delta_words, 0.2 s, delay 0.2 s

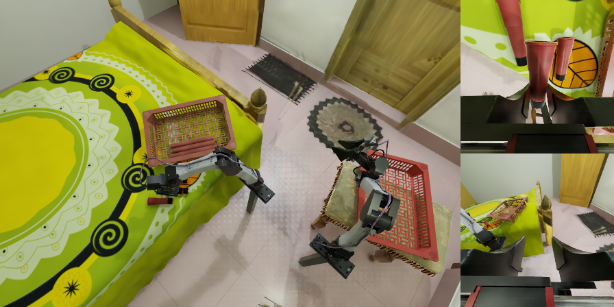R 534 956 580, -67 -15 72, 70 17 69, 61. L -291 1118 404, -33 93 16, 8 -14 99, 34. Camera 1220, 0 87 49, 100 0 0

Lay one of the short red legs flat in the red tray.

R right 0 open 1 L right 57 up 47 away 126 tipaway 14 cw 21 tipleft 9 close 34
